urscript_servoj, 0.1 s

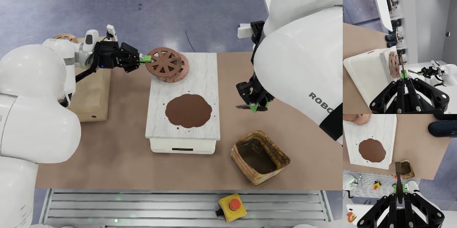R joints 7 -35 21 -125 13 89 15, 293 -186 340, -7 0 -100, 21 -98 -1, 20. L joints -57 29 60 -118 -104 75 47, 556 111 206, -4 -100 -7, -1 -7 100, 6. Camera -11 0 869, 47 4 -88, 0 -100 -4
servoj([0.1290, -0.6094, 0.3586, -2.1748, 0.2238, 1.5562, 0.2584]) # right
rq_move(197) # right
servoj([-0.9873, 0.5012, 1.0553, -2.0512, -1.8161, 1.3060, 0.8286]) # left
rq_move(239) # left

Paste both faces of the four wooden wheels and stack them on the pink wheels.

servoj([0.1290, -0.6059, 0.3591, -2.1717, 0.2218, 1.5539, 0.2583]) # right
rq_move(255) # right
servoj([-0.9623, 0.5230, 1.0375, -2.0381, -1.8195, 1.2887, 0.8245]) # left
rq_move(255) # left
